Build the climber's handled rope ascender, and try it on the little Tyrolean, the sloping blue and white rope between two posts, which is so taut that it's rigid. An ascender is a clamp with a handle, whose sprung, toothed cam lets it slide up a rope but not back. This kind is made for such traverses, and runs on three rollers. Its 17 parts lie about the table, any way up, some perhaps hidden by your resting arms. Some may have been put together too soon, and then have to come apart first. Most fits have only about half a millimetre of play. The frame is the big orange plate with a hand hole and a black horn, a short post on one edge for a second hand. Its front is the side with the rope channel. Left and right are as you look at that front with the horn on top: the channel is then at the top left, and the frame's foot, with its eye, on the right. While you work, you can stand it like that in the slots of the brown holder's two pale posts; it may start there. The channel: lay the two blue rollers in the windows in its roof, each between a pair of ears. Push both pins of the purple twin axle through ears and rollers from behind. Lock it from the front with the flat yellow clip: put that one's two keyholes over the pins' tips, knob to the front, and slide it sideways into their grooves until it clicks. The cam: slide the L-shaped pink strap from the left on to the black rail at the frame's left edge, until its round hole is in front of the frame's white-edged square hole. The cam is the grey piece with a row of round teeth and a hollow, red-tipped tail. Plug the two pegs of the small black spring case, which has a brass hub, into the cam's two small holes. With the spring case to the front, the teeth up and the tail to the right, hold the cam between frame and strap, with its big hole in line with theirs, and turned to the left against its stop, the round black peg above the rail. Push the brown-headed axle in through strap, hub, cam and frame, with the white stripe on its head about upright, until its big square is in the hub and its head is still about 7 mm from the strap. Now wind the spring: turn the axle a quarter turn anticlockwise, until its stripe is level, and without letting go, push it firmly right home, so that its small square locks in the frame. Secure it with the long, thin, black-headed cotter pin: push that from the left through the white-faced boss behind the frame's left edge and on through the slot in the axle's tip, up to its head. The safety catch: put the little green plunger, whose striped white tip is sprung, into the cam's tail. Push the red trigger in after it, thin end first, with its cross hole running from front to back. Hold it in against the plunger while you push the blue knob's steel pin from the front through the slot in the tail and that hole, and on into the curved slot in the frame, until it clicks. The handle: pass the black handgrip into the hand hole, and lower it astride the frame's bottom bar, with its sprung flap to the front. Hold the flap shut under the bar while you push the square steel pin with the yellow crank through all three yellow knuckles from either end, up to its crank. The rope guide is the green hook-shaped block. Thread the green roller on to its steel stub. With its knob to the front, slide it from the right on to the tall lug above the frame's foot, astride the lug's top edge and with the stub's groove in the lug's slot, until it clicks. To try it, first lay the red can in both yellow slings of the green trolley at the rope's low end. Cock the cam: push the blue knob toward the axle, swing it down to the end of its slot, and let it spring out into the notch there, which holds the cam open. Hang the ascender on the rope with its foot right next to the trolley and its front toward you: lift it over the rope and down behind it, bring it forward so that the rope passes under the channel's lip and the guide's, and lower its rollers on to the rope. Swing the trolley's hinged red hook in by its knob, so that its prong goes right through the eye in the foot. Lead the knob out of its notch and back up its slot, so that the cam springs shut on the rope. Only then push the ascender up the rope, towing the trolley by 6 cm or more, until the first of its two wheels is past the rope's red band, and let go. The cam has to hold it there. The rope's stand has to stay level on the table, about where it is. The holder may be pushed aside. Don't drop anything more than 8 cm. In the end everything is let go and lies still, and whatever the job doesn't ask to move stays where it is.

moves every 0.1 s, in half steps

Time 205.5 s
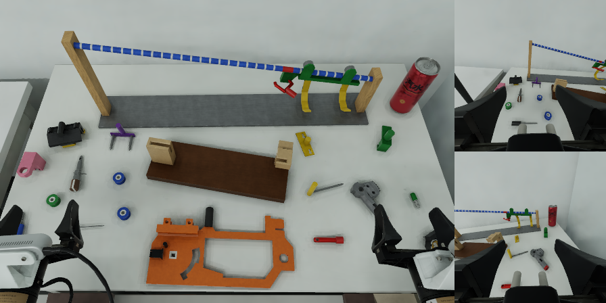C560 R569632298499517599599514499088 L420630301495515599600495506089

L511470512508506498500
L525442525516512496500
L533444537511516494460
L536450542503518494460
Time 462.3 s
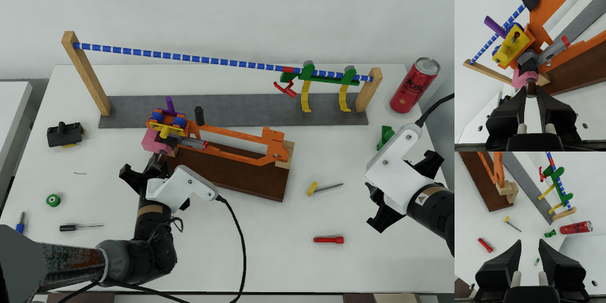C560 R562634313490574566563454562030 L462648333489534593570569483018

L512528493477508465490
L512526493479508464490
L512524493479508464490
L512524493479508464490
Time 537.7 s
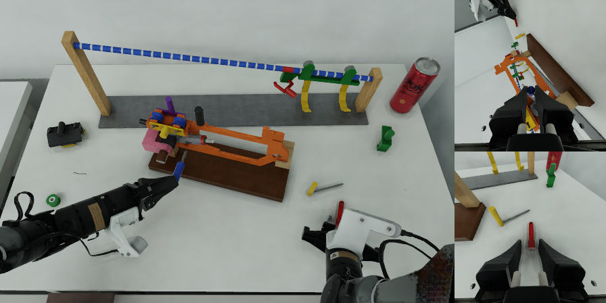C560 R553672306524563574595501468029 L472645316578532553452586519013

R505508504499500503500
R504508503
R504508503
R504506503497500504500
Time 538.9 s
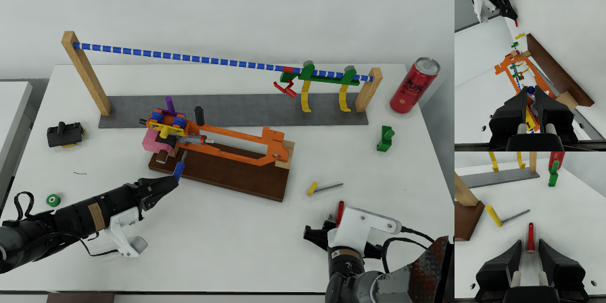C560 R554673308522564574596501471029 L472645316578532553452586519013

hold
hold
hold
hold
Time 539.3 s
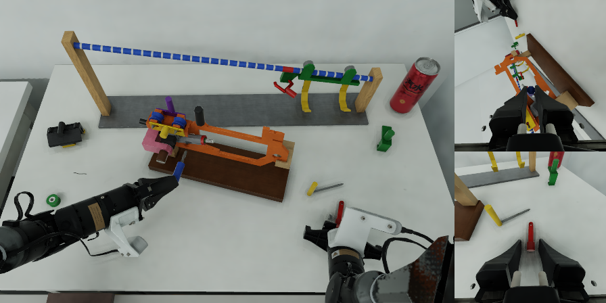C560 R554674307522564574595502470029 L472645316578532553452586519013

R502500499500502500477
R501500502500502500477
R500500500500500500489
R500500500500500500494
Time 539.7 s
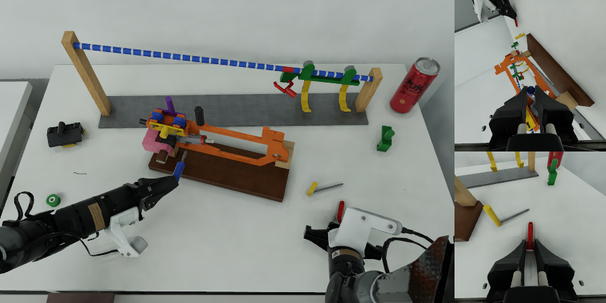C560 R554674307522564573595502470013 L472645316578532553452586519013

R500500500500500500494
R498500501500500500494
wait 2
R501490497
R501480493501502497490
R500468491
R497458490
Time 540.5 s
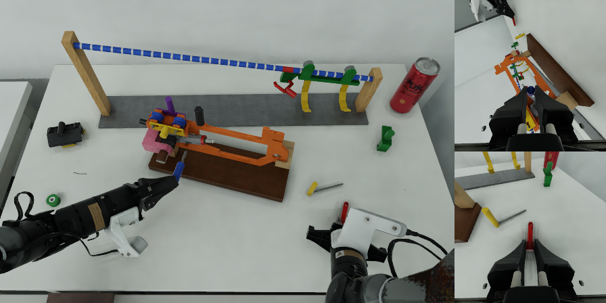C560 R555672306525564572594501467013 L472645316578532553452586519013

R490456494503496501490
R485460497504492503490
R487472500504492503490
R488482502504494500490
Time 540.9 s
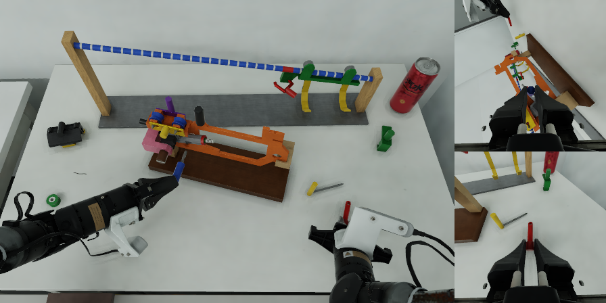C560 R555666304523565573595503468013 L472645316578532553452586519013

R488488504504494498490
R489490506504494500490
R488492507504494500490
R488492507503494501490
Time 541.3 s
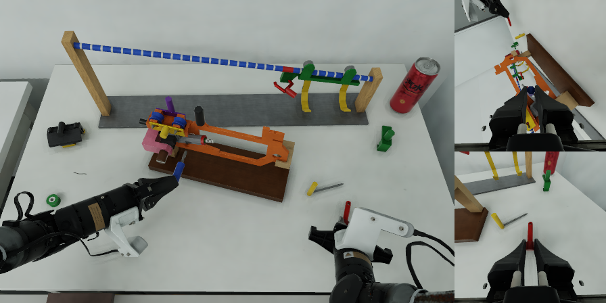C560 R555666304523564573595502468013 L472645316578532553452586519013

R490494507
R492494506
R493496504
hold
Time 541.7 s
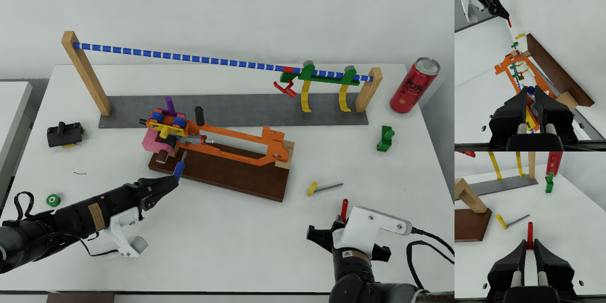C560 R554665305521564574595503470013 L472645316578532553452586519013

hold
hold
hold
R523494501498500496490
R546488501494498494490
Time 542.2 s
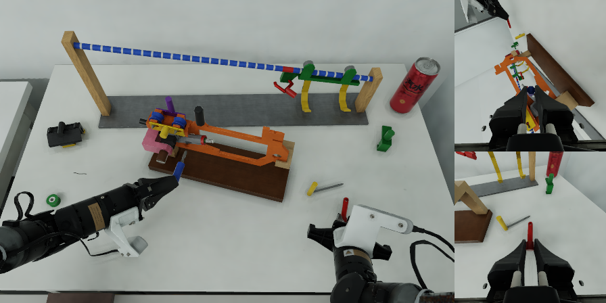C560 R555664306521564574595503470013 L472645316578532553452586519013

R542468512500488491490
R528454519505476488490
R487428536517456477490
R455408548526440468490
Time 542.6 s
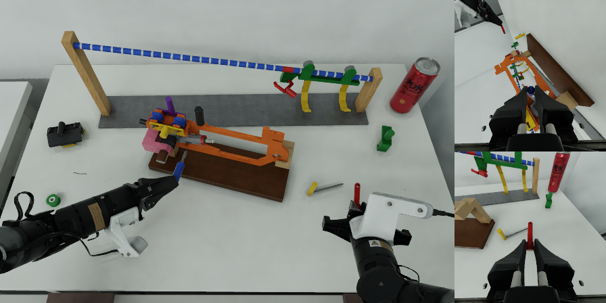C560 R558654310515557581599498484013 L472645316578532553452586519013

R426392553535430459490
R405380552541426453490
R395374544546428446490
R390370536550432444490
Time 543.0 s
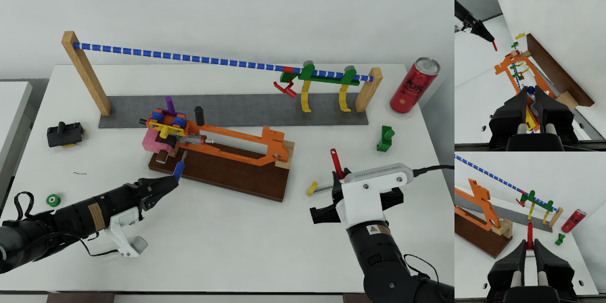C560 R545636318494536593594471518013 L472645316578532553452586519013

R397374527554438440490
R400376521557444436490
R405390517558450431490
R410400514561458427490
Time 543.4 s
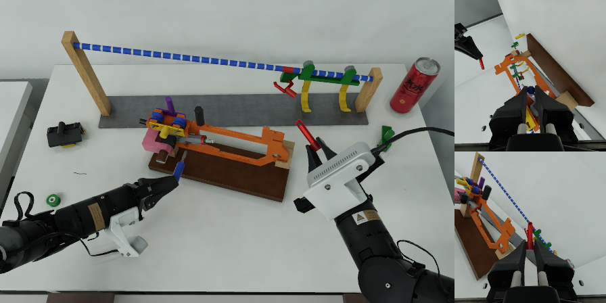C560 R533620321475516596573438529013 L472645316578532553452586519013

R415434515557464424490
R419456518555470424490
R425492521544474429490
R433514524536478436490
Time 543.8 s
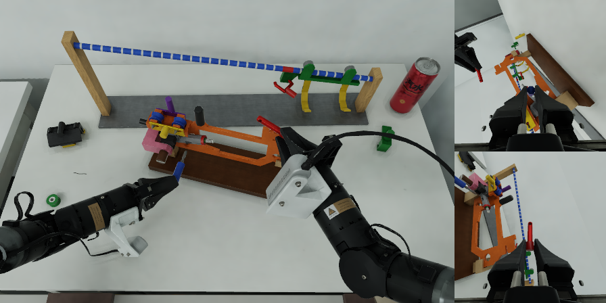C560 R518617324458506590526405519013 L472645316578532553452586519013

R444530523528480447490
R452532521524482456490
R460532519522484464490
R462532518519484467490
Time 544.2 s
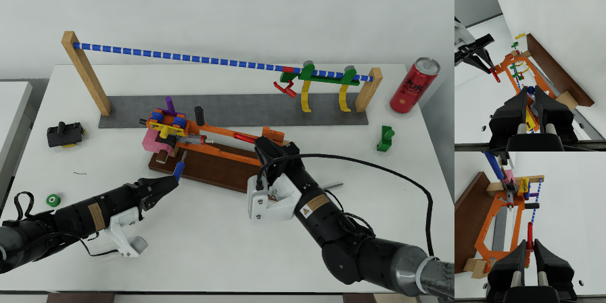C560 R511627326449512585497401512013 L472645316578532553452586519013

R469528519516486475490
R472522519512488480490
R478512518511490487490
R483504518510494493490
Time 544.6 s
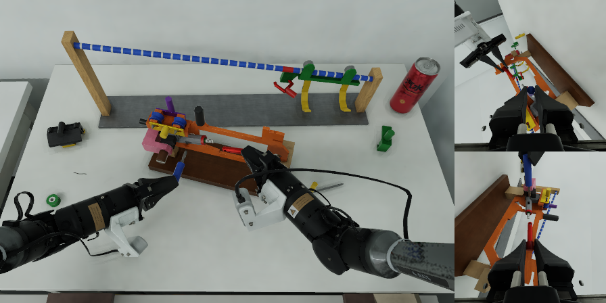C560 R506638328443520579476403508013 L472645316578532553452586519013

R488496520508496498490
R490486523508500502490
R492478527508502507490
R494474528509504509490
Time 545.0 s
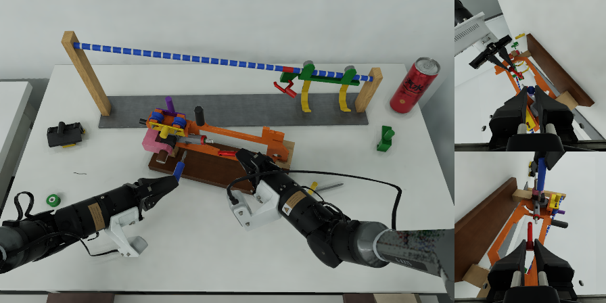C560 R504642330441524577470405507013 L472645316578532553452586519013

R498474526507506510490
R499474523506506511490
R501468520506506511490
R502464517507506512490
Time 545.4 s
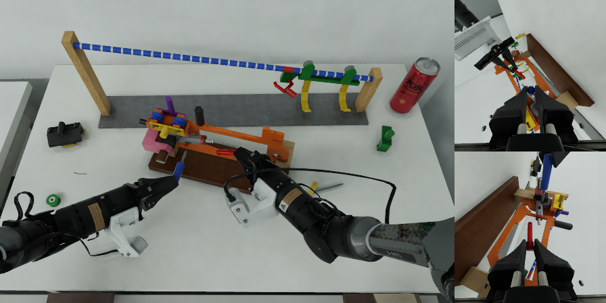C560 R503644331441524577469405507013 L472645316578532553452586519013

R503464514507506512490
R505464513507506512490
R505464513507506512490
R505462513507506512490
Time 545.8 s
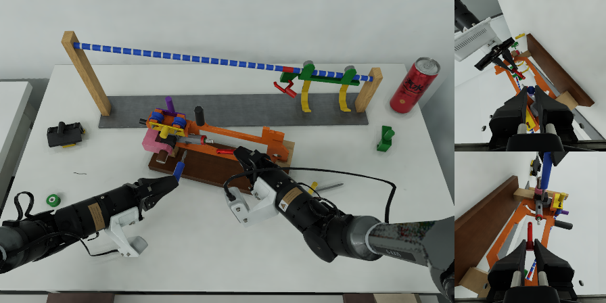C560 R503643332441524577470405506013 L472645316578532553452586519013

R504466512507506512490
R504472507505504509490
R503482505503504505490
R504490503
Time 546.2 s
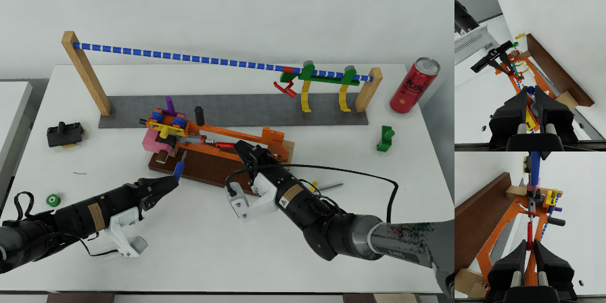C560 R503640333442519579474404505013 L472645316578532553452586519013

hold
hold
hold
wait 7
R492500502501498502490
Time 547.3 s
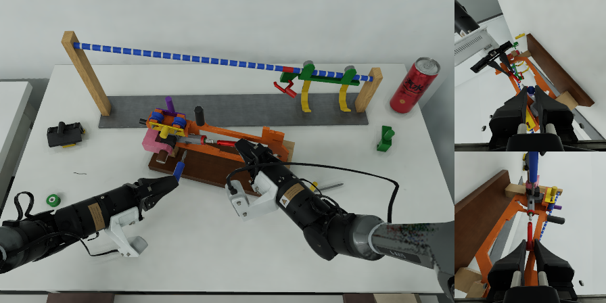C560 R504639333442519579474403505013 L472645316578532553452586519013

R486498503
R484498504
R485502506
R485508506
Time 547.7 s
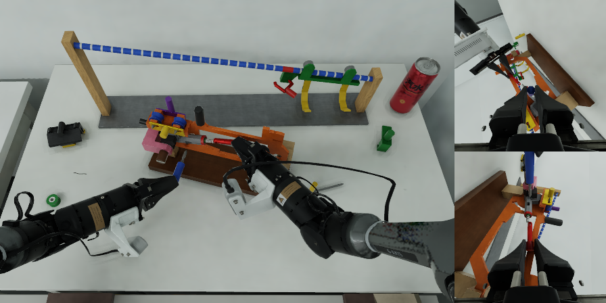C560 R502638334442518579475403504013 L472645316578532553452586519013

R485508506
R487508505
R487508505
R487508505
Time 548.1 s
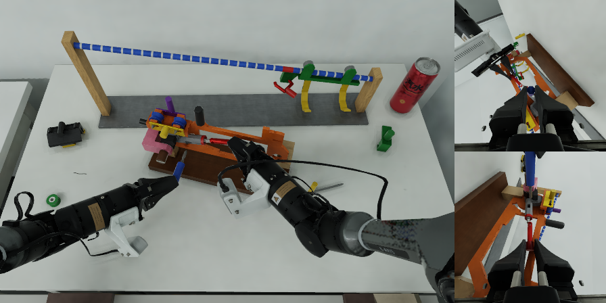C560 R500639334442518579475403504013 L472645316578532553452586519013

R487508505
R488508504
R490508503
R492506502
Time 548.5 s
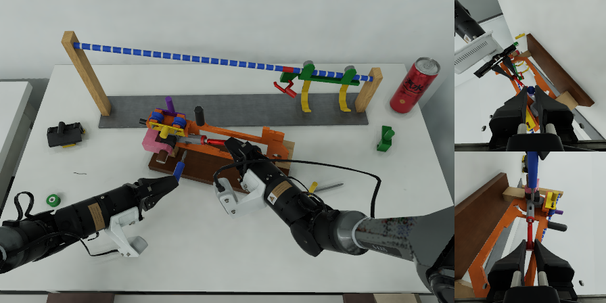C560 R499640335442519579475403505013 L472645316578532553452586519013

R495502503
hold
hold
hold
